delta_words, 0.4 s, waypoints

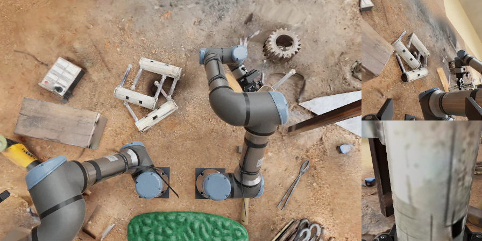R 406 1098 335, 54 26 -80, -83 0 -56, 71. L -600 779 -82, 57 47 68, 61 -79 3, 88. Camera 1257, -1 98 21, 100 1 0

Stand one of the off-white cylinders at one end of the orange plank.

R down 1 tipaway 1 cw 1 open 16 L right 0 tipaway 0
